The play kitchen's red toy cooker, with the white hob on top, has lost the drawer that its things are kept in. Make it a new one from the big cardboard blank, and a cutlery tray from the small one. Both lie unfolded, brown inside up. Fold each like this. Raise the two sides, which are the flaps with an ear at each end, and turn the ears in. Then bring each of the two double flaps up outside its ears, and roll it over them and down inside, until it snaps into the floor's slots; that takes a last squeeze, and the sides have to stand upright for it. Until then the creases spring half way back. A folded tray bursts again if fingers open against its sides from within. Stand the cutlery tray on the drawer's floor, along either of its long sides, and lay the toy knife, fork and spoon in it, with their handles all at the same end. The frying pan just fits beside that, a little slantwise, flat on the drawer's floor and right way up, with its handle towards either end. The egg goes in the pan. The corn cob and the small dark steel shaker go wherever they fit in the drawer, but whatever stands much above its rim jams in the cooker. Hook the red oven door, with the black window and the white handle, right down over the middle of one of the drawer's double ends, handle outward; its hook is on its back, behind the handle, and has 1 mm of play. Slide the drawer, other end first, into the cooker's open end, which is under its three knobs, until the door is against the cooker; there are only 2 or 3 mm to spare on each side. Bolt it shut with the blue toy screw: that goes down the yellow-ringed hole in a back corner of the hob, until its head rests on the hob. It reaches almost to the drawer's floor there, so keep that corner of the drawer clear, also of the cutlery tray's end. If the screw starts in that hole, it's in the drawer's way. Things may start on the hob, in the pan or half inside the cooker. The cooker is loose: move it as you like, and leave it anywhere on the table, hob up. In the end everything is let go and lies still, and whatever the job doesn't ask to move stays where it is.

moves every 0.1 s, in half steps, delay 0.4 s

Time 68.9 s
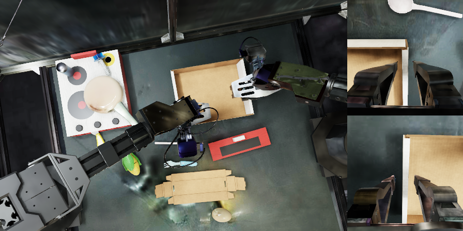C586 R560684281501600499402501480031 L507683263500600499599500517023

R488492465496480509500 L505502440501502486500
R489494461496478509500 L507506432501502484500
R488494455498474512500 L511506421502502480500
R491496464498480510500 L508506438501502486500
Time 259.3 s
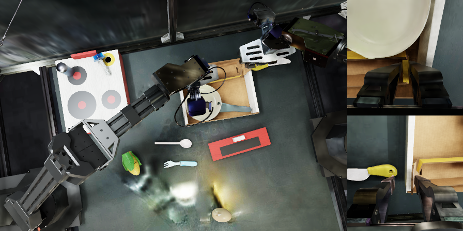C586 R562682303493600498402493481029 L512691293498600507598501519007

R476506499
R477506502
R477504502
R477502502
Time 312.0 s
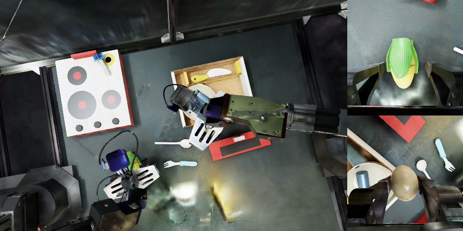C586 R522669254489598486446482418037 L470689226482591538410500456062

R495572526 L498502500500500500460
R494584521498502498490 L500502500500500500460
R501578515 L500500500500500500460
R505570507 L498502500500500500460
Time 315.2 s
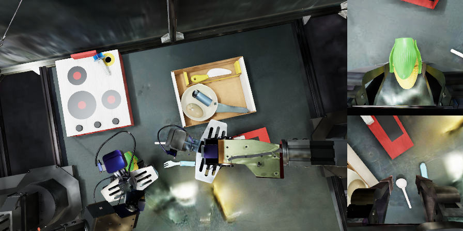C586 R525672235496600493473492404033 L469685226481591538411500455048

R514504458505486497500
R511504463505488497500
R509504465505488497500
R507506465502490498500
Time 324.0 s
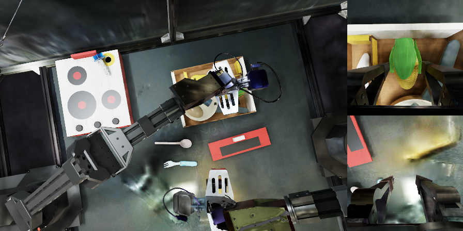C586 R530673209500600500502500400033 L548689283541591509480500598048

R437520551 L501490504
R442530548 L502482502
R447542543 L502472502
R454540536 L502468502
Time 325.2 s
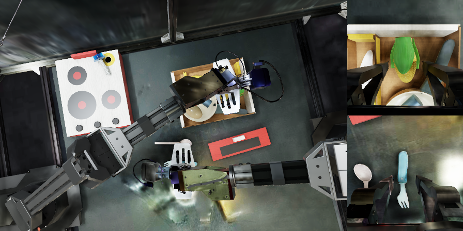C586 R509691224500600499502499400033 L547683282538592506480501598053

R500508508 L428428525510496502500
R500508508500500500493 L422446526511498504500
R500508508500500500493 L418462523511498506500
R502508509500500498495 L417472521511498506500
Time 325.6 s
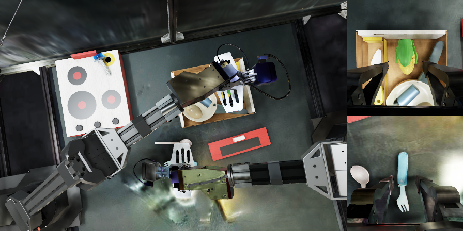C586 R509693224500600499502499400033 L544672283537592508480500598053

R502508511 L444474514508500502500
R502508513502502498474 L444476516508500502500
R502508513502502498474 L434478516507500503500
R502508513500502498487 L421476519509498506500
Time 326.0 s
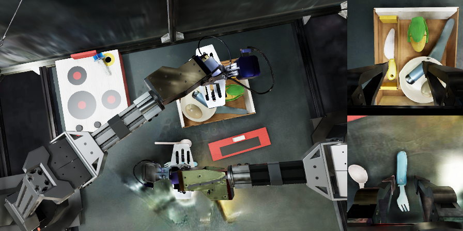C586 R509693224500600499503499400027 L530668286532594512479495598053

R502508513500502498487 L442478515507498503500
R502508511500502498487 L442478515507500503500
R502508511 L432482515509500506500
R502508511 L423482520509500506500
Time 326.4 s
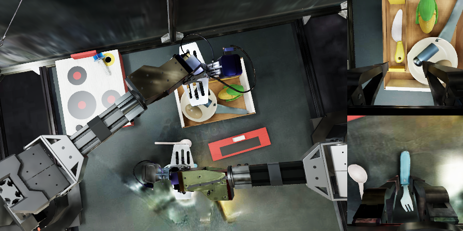C586 R509693224500600499503499400015 L519667288528595515479491597053

R502508511 L442482517507498503500
R502508511 L440486515507498503475
R502508511 L434486514507500505475
R502508511 L421484517509500508485
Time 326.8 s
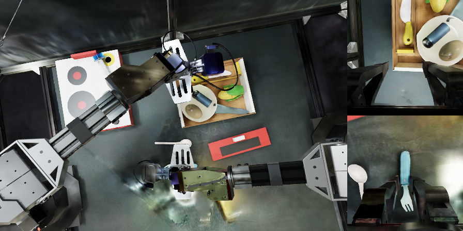C586 R509693224500600499503499400015 L507666291524595518479487597053

R502508511 L440486517507498505500
R502500511 L440486515507498503500
R502492511 L434490514507500505500
R502484511 L421490517509500508500
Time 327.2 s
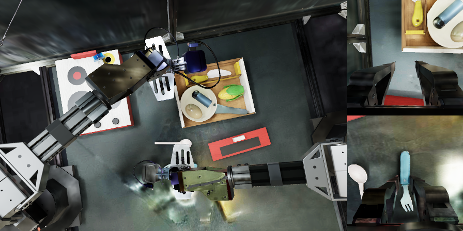C586 R509693224500600499503499400015 L496666293519596521480483596030

R500486510 L440490517507498505500
R497478507 L440490515507498505500
R493470507 L434492514507500507500
R493462507 L419492517506500509500
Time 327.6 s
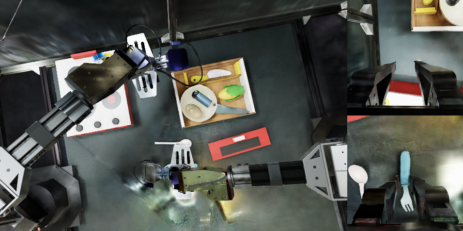C586 R510693224501600500503500400015 L484666295515596524480479596028

R491464504 L440492517505498505500
R489466504499500506490 L438492515505498505500
R489468504498500508490 L432494513507500507500
R489470504498502508490 L420494515508498510500
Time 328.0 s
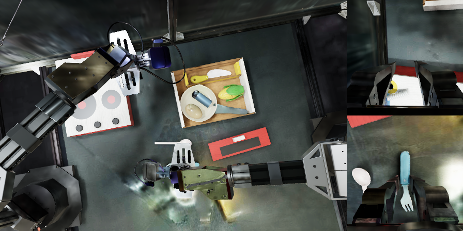C586 R511693225503600500502500400015 L472665298510596527481475595028

R487468504498502508490 L440496513505498507500
R489470504499502506490 L440496513505498507500
R491476504 L432498513507500507500
R494484501 L424496516506498509500
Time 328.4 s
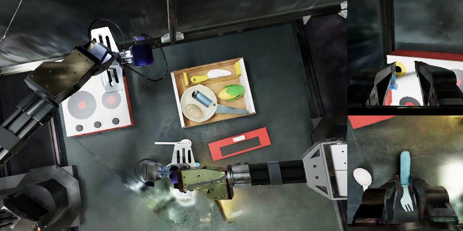C586 R511692225504600500503500400015 L461665300505595530481471594028

R496492499 L438496515505498507500
R498496498 L449498509503498505500
L458500508503500505500
L460500509505500505500
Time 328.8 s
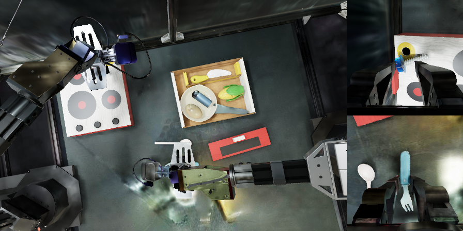C586 R510689225502600500502500400015 L449665303500594533482468593028

L466500508
L473500505
L477500504502500502500
L479500504
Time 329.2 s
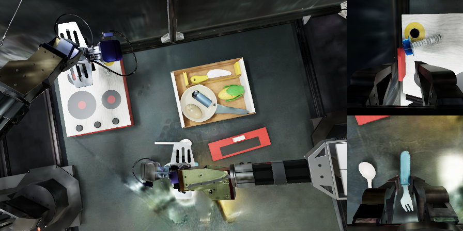C586 R509688225501600500502500400015 L440665304496594535483465592028

L481498504502500502500
L481500504
L483500505504500503500
L487500502
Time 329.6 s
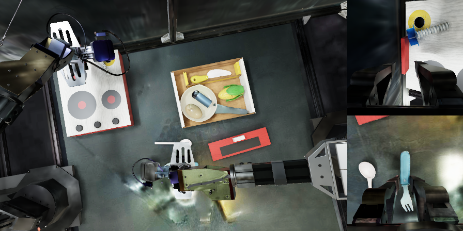C586 R509688225501600500502500400015 L436665305495593536483464592028

L494500501
hold
hold
hold
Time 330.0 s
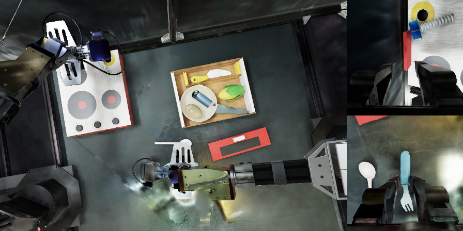C586 R509688225501600500502500400015 L433665306493593536484463591028

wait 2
R503470507500502500490 L497514504
R504442513500506500490 L497530506
R503422515500508500490 L495544505
R510440543500518502490 L497548506
R518464563500528500490 L497544504
R522486567500530498490 L499536504
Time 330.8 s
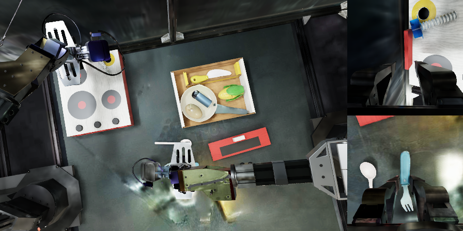C586 R510686226501600500501500400015 L432666306493592538484461591028

R524498574500530498490 L498532502
R527504572500532498490 L498530502
R526506564500528498490 L498526502
R528506568500530498490 L498520500
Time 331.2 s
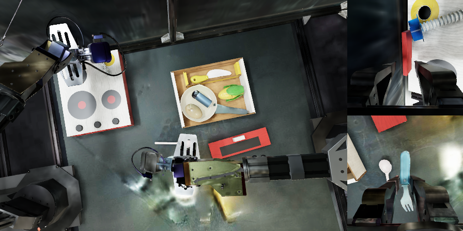C586 R511675233500600500489499401015 L432671308494592539484461591028

R529506573500532498490 L498516498
R526506568500528498490 L498512498
R525506572500528498490 L499512494494498501500
R527508572501530496490 L502512492490498500500
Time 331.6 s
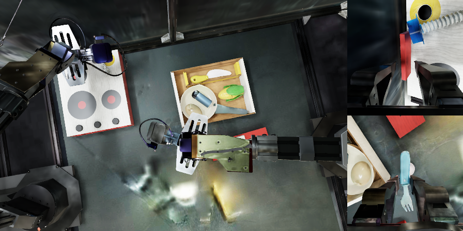C586 R515674245499600500470499405015 L432674308494592539484461591028

R526508566501528496490 L502514490490498500500
R521508541499558496490 L504508489482500497500
R511508516498588498490 L507506483474500495500
R508510500498602498490 L509506475467498494500
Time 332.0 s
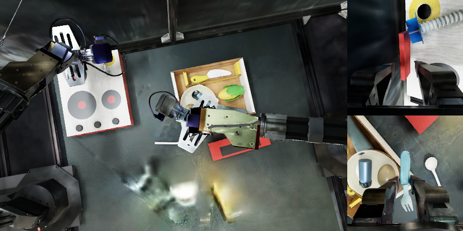C586 R518674257499600500453499412015 L431675308493593537484462591028

R507510497498604498490 L512510468461500492500
R509510498498606498490 L513510466461500490500
R509510498499606496490 L513512464461500492500
R506510499501604496490 L514510470471500494500
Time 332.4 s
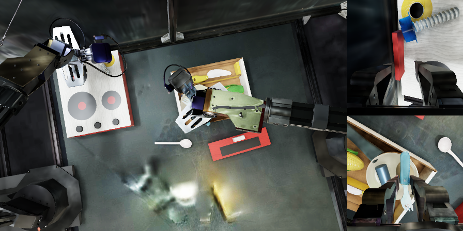C586 R520674264499600500419499441015 L432675305495596527483473595028

R508512500499604496490 L513508476482500497500
R510512500499604496490 L511508486490502498487
R510512500499606496490 L507506493494502499487
R517512528499576496490 L507506495496502499477
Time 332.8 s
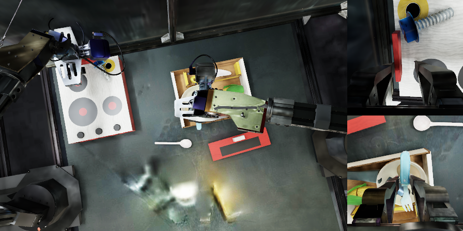C586 R520674264499600499400499508015 L432676299498600506482493598028

R526512556499548496490 L507506497496502499483
R529512569499532496490 L507506497496502499493
R532512575501532494490 L507506497496502499493
R533512574499532494490 L507504497498502500493
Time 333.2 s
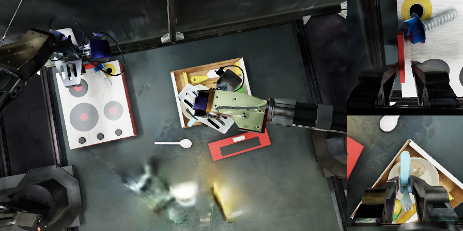C586 R520673264498600499427499568015 L433676297499600502481498598012

R532512565499528494490 L507506497
R531512569499530496490 L507504497
R531510573499532496490 L505504497
R528510566499528496490 L507504497
